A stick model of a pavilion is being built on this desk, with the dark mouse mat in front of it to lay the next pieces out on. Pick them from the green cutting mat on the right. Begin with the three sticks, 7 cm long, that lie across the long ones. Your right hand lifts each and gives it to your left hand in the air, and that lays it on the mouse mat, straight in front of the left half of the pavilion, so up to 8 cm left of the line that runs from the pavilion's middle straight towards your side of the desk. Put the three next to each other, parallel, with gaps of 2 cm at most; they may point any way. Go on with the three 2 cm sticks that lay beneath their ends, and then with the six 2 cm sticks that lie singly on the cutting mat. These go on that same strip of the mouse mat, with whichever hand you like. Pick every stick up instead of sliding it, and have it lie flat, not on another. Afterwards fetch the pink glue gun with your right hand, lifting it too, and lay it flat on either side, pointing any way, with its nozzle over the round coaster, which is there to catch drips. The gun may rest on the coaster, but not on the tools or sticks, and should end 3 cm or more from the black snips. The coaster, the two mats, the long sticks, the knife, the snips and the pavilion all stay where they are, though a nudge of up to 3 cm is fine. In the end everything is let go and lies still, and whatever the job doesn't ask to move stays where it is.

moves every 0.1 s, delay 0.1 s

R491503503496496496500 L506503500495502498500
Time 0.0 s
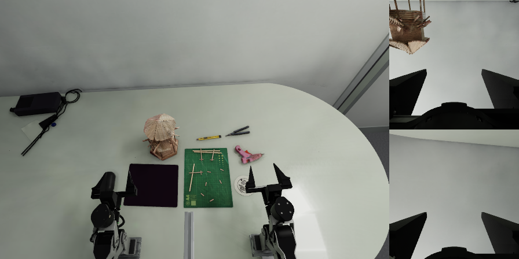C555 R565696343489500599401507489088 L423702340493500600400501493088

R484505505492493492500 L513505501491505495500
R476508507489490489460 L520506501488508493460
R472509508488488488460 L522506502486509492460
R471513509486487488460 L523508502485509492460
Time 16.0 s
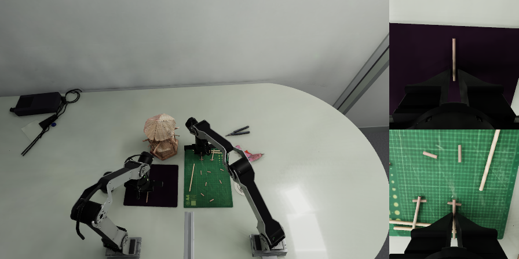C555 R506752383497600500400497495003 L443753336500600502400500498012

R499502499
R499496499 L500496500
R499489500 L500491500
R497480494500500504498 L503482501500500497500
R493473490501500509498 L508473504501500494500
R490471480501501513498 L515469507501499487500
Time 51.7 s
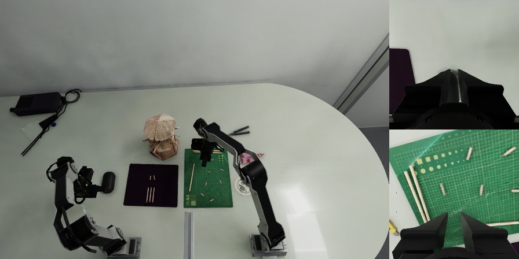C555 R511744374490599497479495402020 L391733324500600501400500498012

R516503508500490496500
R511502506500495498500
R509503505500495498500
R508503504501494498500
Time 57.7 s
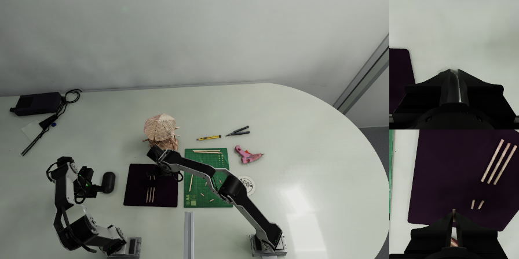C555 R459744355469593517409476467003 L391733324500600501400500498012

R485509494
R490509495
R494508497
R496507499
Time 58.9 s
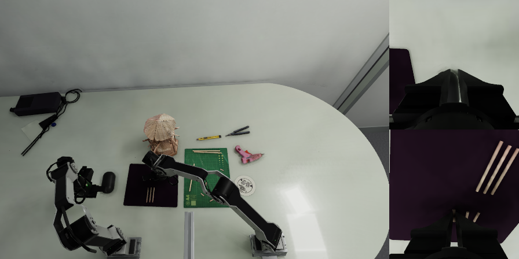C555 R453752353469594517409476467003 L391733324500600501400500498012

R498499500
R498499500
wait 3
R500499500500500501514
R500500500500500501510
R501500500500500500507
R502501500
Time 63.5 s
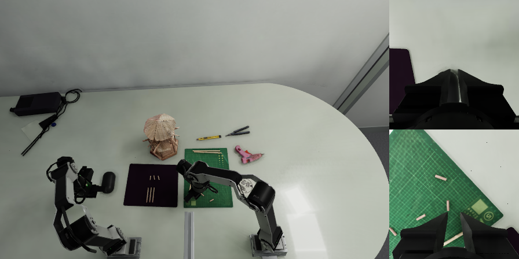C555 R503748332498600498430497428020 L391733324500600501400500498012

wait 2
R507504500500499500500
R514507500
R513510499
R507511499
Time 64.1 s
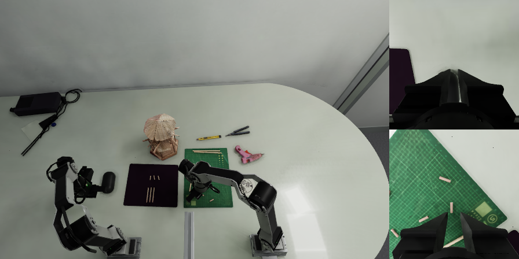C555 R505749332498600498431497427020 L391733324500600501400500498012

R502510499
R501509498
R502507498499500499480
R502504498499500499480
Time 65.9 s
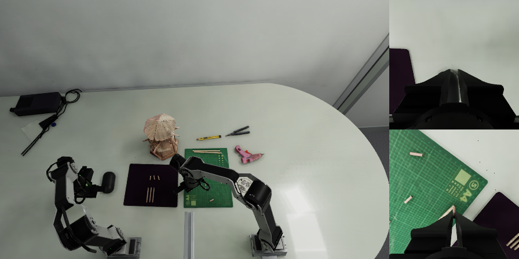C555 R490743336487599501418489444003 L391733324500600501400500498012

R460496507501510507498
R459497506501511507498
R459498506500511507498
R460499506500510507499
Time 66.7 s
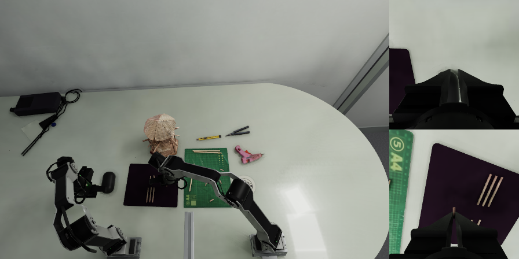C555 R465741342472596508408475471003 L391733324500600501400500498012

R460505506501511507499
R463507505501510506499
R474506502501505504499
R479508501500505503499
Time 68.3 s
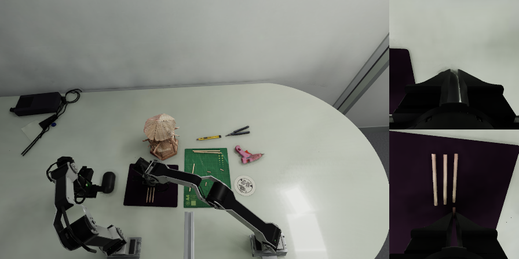C555 R442751346462591518408462495003 L391733324500600501400500498012

R497501498
R497501498
R497501498
R498502498
R498502498
R499502498
R499502498
R499502498
R499501499
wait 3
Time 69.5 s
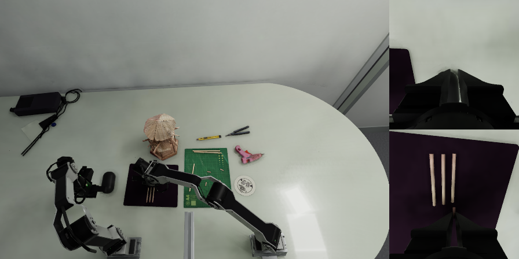C555 R441751347462590519408462495003 L391733324500600501400500498012

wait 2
R500500499500500501514
R500500499500500501511
R502500499500500500507
R504499500
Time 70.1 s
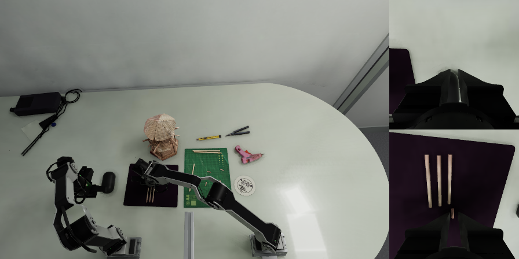C555 R440751346459590519409460495013 L391733324500600501400500498012

R504500500
R503500500
R503495501
R502490501
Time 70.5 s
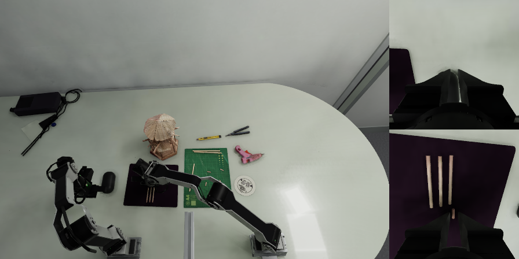C555 R441751346460590518408460495012 L391733324500600501400500498012

R508482501500501499500
R512475503
R520473504500503500500
R527475505499504499500
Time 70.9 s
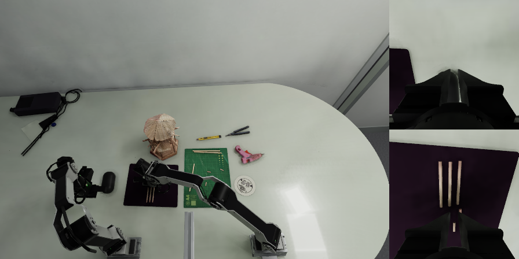C555 R445749344464592516407464496012 L391733324500600501400500498012

R533481506498504498508
R535484507498505498508
R535487506498505497505
R534488505498504497500
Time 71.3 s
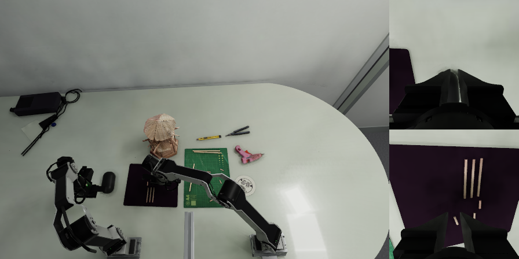C555 R458745344471595514405470501020 L391733324500600501400500498012

R534489505498504498500
R535490505498504498500
R535492506499504497500
R535492506499504497500
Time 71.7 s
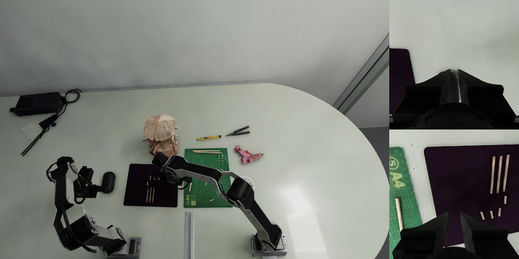C555 R471744344478597511403477508020 L391733324500600501400500498012

R535494505498504497500
R535494505498504497500
R535495505499504497500
R535496505499504498500
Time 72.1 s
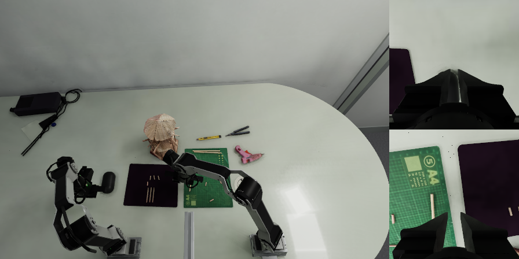C555 R485744344485599507402484513020 L391733324500600501400500498012

R535497505498504497500
R535498506498504497500
R521497507500503499500
R519498506500503499500
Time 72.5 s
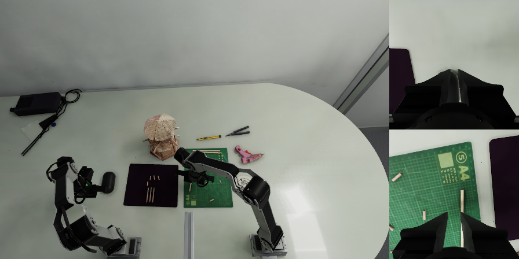C555 R498745344491600504402491518020 L391733324500600501400500498012

R518499505500503499500
R520500504500502499500
R513499506
R509500507501502500500
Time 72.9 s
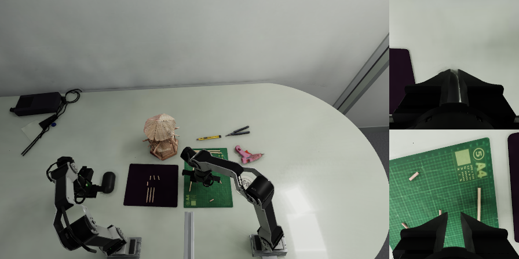C555 R504746344494600501402494521020 L391733324500600501400500498012

R507502507
R507503506501501500500
R507503506
R505502507502501500500
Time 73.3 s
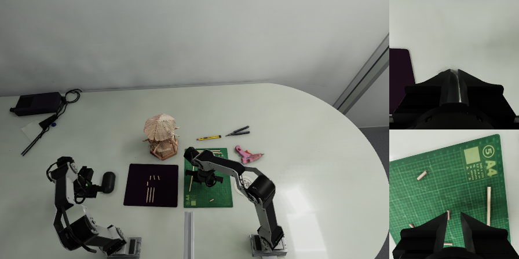C555 R508748344496600500403496522020 L391733324500600501400500498012

R505502507
R504502507501501500500
R503501507
R501500507
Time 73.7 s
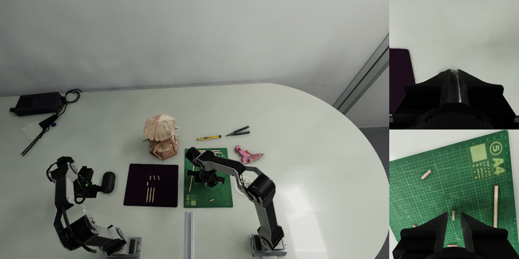C555 R510750344498600499403498524020 L391733324500600501400500498012

R499498507
R499497506
R499497506
R498497506
R499498505
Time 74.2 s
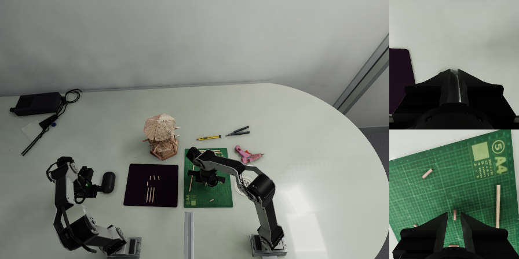C555 R511750344498600499403499524020 L391733324500600501400500498012

R498498504
R499498503
R499499502
hold
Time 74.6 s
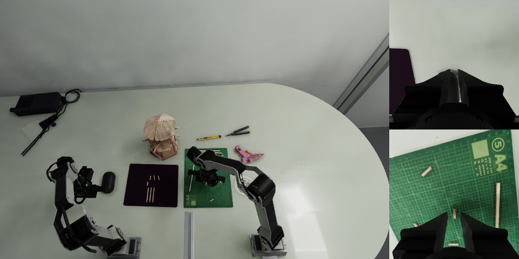C555 R511750345498600500403498524020 L391733324500600501400500498012

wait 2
R500504500
R500508500
R500509499
R502510498
R502507498499500499480
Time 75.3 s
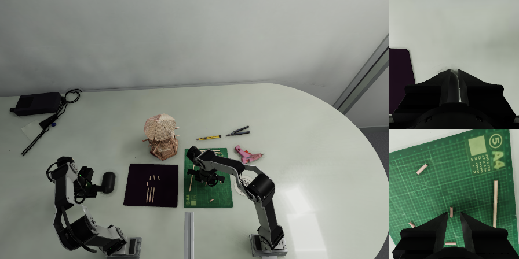C555 R510751346496600501403496524020 L391733324500600501400500498012

R502505498500500499480
R502503498500500499492
R501502497
R501502497
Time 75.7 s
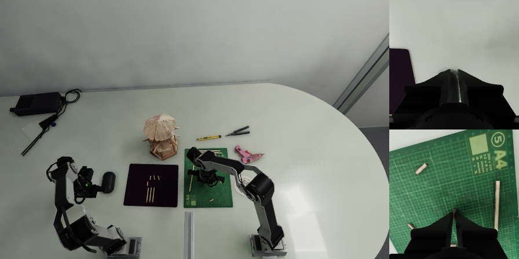C555 R510752346496600502403496524003 L391733324500600501400500498012

R502502497
R502496498
R502490498
R494483499500500500498
R484478501501499502498
R472479503503497505498
R464482502504496506498
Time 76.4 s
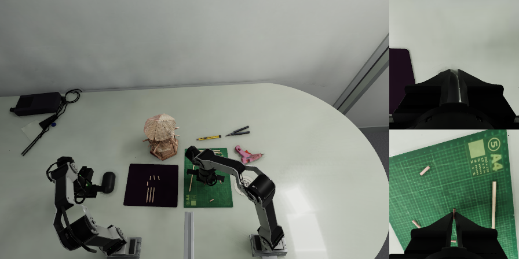C555 R509747345497600501403497523003 L391733324500600501400500498012

R461487501504496506498
R460490500503496505498
R460494499503496505499
R460495499503495505499
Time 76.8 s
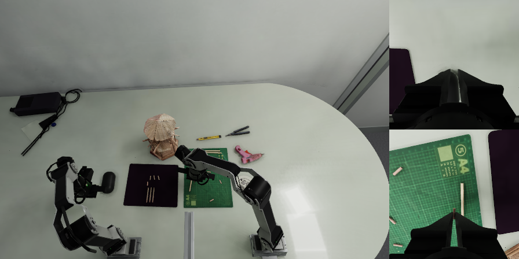C555 R496743346491599507402490518003 L391733324500600501400500498012

R460496499503495505499
R459497500503496505499
R458498500503496506499
R459499500503495506499
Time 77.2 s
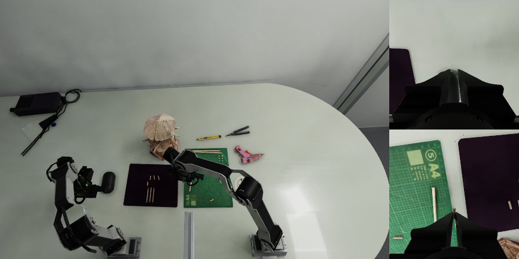C555 R483742346485598510402484512003 L391733324500600501400500498012

R459500499503495505499
R459500499503496505499
R459502499503496505499
R460503499503496505499
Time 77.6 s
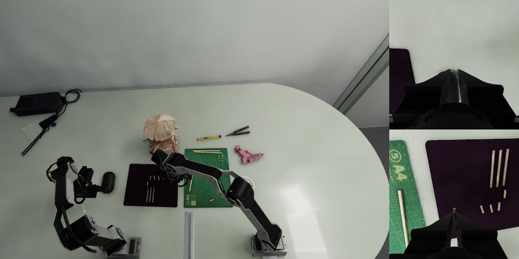C555 R469741346478597513403477506003 L391733324500600501400500498012

R460505500503496505499
R462506500503496505499
R474505499502497503499
R480508498501498503499
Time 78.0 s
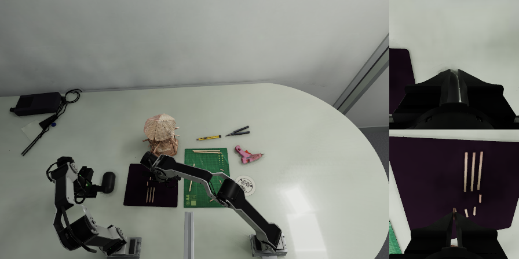C555 R456743346472595515404472500003 L391733324500600501400500498012

R482510499501498503499
R482510499501498503499
R485509499501498502499
R489508499
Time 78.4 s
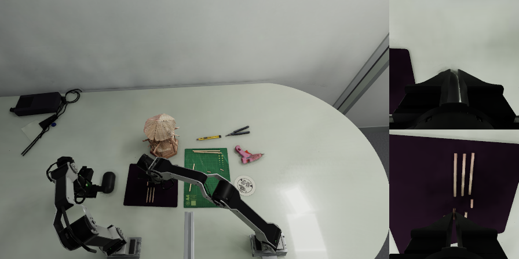C555 R450747346469594516405469498003 L391733324500600501400500498012

R493508499
R496507499
R496507499
R496507498
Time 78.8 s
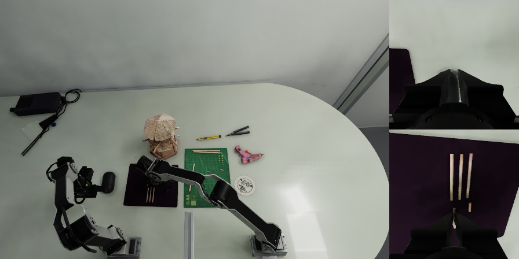C555 R448749346468593516405468497003 L391733324500600501400500498012

R496508498
R497505498
R498502498
R498501498
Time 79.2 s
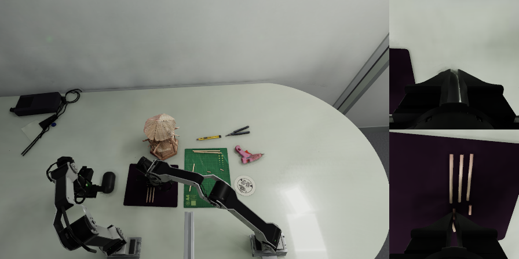C555 R448751346468593517405468497003 L391733324500600501400500498012

R498501498
R499501498
R498501498
R498501498
R499501499
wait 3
R499501499500499501514
R499501499500499500511
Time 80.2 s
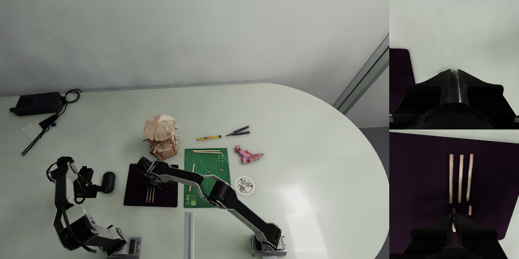C555 R447751346467593517405467497004 L391733324500600501400500498012

R501501499500500500507
R502500500
R502500500
hold
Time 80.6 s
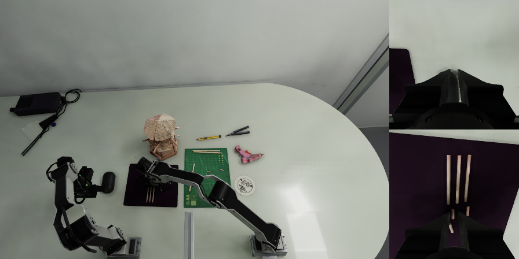C555 R447751346466593517406466496013 L391733324500600501400500498012

R502495500
R502491500
R508482502500497499500
R514474505501495499500
R523473510501490499500
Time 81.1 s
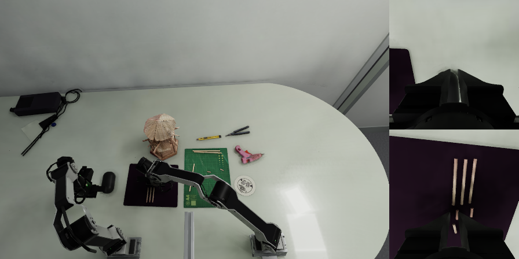C555 R449751345469594515405469495012 L391733324500600501400500498012

R531477514501485498500
R538483516501483496508
R539487516501484495508
R539489515501484496505
